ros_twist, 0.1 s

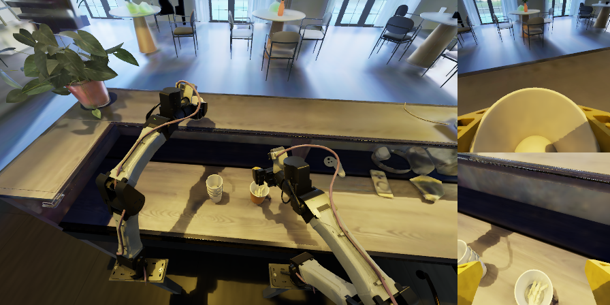R 309 -183 292, 84 31 -44, 35 -94 1, 94. L 557 119 402, 92 -31 -23, -32 -95 0, 68. Camera -125 -44 857, 66 2 -75, 4 -100 1

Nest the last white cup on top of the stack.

right_twist: {linear: {x: 0.033, y: -0.126, z: 0.093}, angular: {x: 0.00, y: -0.04, z: -0.42}}
right_gripper: {position: 0.094}
left_twist: {linear: {x: 0.000, y: 0.000, z: 0.000}, angular: {x: 0.00, y: 0.00, z: 0.00}}
left_gripper: {position: 0.063}
